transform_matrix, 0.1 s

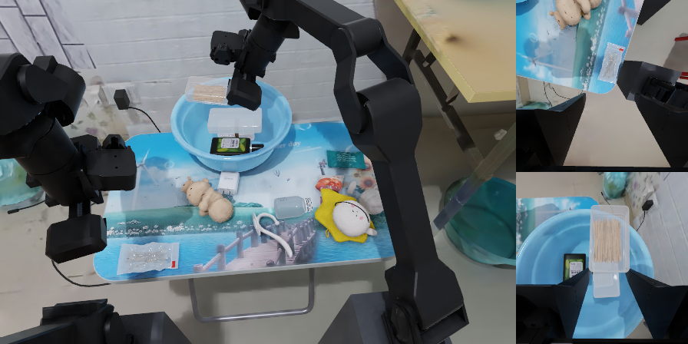R 465 18 134, 15 45 -88, 98 -15 9, 51. L 169 232 148, -1 0 -100, -97 -24 1, 73. Camera -97 9 578, 61 -4 -79, -8 -100 -1
right matrix: 0.092 0.985 0.147 0.465 0.879 -0.150 0.453 0.018 0.469 0.088 -0.879 0.134; gripper: 0.051
left matrix: 0.239 -0.971 -0.010 0.169 -0.971 -0.239 -0.005 0.232 0.002 0.011 -1.000 0.148; gripper: 0.073

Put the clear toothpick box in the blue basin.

right matrix: 0.102 0.987 0.127 0.466 0.885 -0.148 0.442 0.018 0.455 0.067 -0.888 0.119; gripper: 0.045
left matrix: 0.240 -0.971 -0.010 0.169 -0.971 -0.240 -0.005 0.232 0.002 0.011 -1.000 0.148
